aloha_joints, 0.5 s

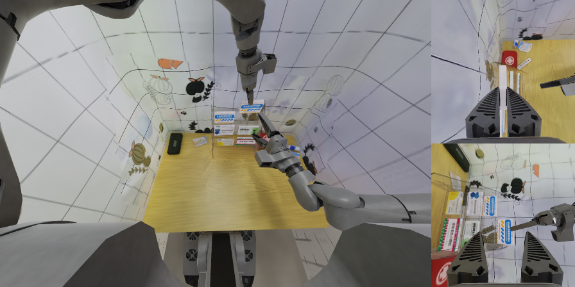R joints -1 -87 -123 -152 -27 -56 -46, 464 -167 340, 95 29 -7, 7 2 100, 119. L joints -69 -5 123 -64 -82 43 -39, 599 -148 380, 21 -27 -94, -98 -5 -21, 18. Base. Head 0 53. Camera 53 25 745, 60 1 -80, 1 -100 0
[-1.197, -0.086, 2.147, -1.116, -1.424, 0.754, -0.676, 0.15, -0.011, -1.526, -2.144, -2.649, -0.475, -0.971, -0.800, 0.99, 0.000, 0.000, 0.000, 0.000, 0.931]

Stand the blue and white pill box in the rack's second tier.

[-1.202, -0.092, 2.150, -1.110, -1.416, 0.745, -0.679, 0.12, -0.003, -1.541, -2.158, -2.660, -0.484, -0.971, -0.796, 0.66, 0.000, 0.000, 0.000, 0.000, 0.930]
